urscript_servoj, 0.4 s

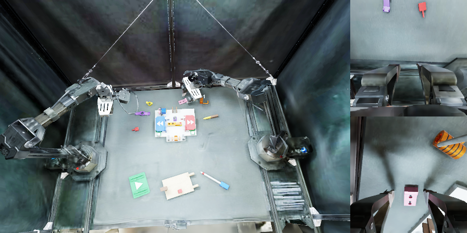R joints -47 36 -10 17 59 104, 337 -68 16, -9 25 -96, -93 -37 -1, 48. L joints 51 -17 28 1 79 48, 201 314 173, 0 -1 -100, -100 -2 0, 25. Camera -269 8 1036, 44 -1 -90, -5 -100 -2
servoj([-0.8239, 0.6270, -0.1824, 0.3042, 1.0246, 1.8090]) # right
rq_move(66) # right
servoj([0.8848, -0.2934, 0.4943, 0.0087, 1.3763, 0.8404]) # left
rq_move(155) # left

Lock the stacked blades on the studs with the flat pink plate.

servoj([-0.8252, 0.6383, -0.1789, 0.3090, 1.0194, 1.8044]) # right
rq_move(67) # right
servoj([0.8880, -0.2866, 0.4939, 0.0100, 1.3773, 0.8441]) # left
rq_move(153) # left
